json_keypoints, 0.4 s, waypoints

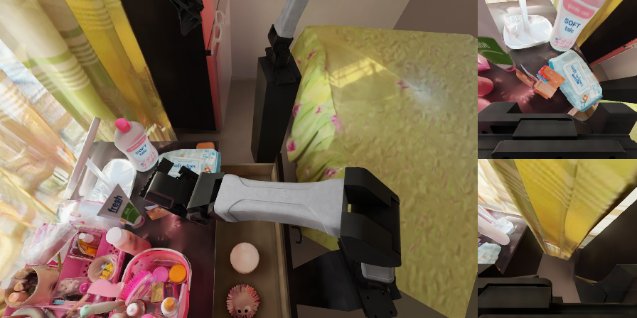R 335 -382 229, 73 1 -69, 1 -100 0, 74. L 376 129 77, 21 -52 -83, -66 -70 27, 54. Camera 323 366 714, -10 -46 -88, -98 21 0
{"right": {"points": [247.8, -382.7, 310.9, 334.5, -334.5, 228.6, 335.9, -428.5, 228.7]}, "left": {"points": [350.2, 191.0, 176.0, 351.2, 103.0, 86.5, 400.0, 154.3, 66.8]}}

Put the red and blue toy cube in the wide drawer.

{"left": {"points": [418.0, 207.2, 167.5, 399.1, 123.1, 76.4, 469.4, 143.2, 72.7]}}
